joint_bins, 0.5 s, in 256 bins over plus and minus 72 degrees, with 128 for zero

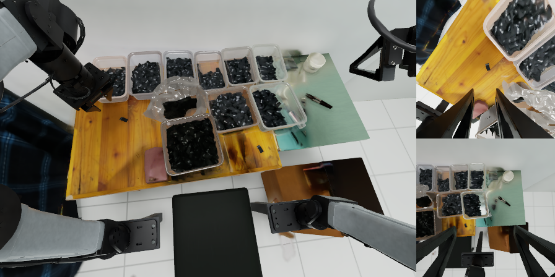R joints -12 76 99 -84 -6 -12, 274 -309 322, 49 -1 -87, 2 -100 2, 98. L joints 2 103 87 -69 -3 -46, 350 284 132, 7 6 -100, 75 -67 2, 37. Camera 83 44 548, 32 -9 -94, -10 -99 6

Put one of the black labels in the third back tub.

128 128 128 128 128 128 255 128 138 121 140 130 116 93
